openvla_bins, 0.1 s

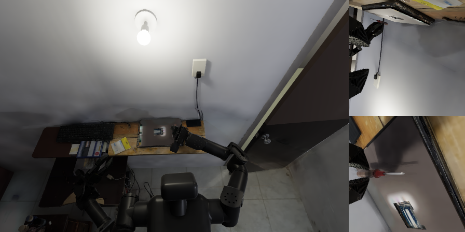R 6 90 1311, -18 -10 98, -90 -39 -21, 15. L -394 254 1101, 60 -75 28, -32 -55 -78, 41. Camera 1206, -2 -56 -83

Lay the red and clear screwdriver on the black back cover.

128 131 132 128 128 128 0 128 128 128 128 128 128 112
